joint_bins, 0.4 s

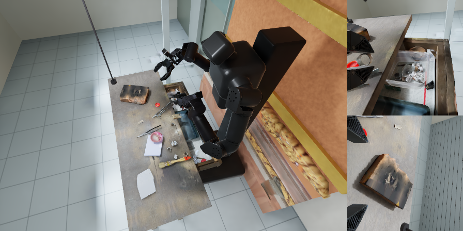R joints 21 -9 -28 -153 9 67 54, 378 -325 161, 78 25 -57, 30 -95 0, 103. L joints -22 31 -64 -129 -65 -3 -59, 273 -140 94, 27 -68 -68, -12 68 -72, 24. Camera 433 690 1074, -11 -57 -82, -98 19 0

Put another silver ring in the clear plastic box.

128 128 128 128 128 128 128 255 136 78 102 197 90 136 169 9
